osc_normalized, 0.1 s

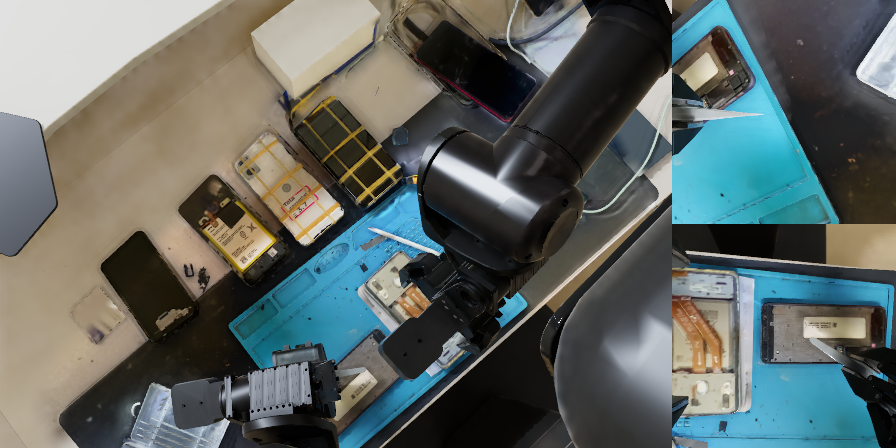R 150 -22 80, 0 20 -98, 100 -1 0, 91. L 186 139 53, -11 -17 -98, 84 -54 0, 9. Camera 198 103 935, 13 -12 -98, -67 -74 0

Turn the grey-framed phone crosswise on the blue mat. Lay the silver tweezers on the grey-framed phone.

[0.003, -0.058, 0.007, -0.003, -0.002, -0.002, -0.72, -0.056, -0.048, -0.005, -0.004, 0.006, 0.057, 1.00]
